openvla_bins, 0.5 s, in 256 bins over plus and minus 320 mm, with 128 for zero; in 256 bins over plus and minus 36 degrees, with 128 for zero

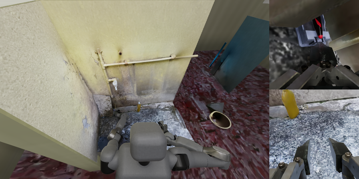R 257 386 1185, -15 -15 98, 98 -11 14, 32. L -301 333 1560, -57 -9 81, 27 -96 8, 0. Camera 1368, 1 -70 -72

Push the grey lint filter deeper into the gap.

128 128 128 128 128 128 92 117 130 126 128 128 128 0
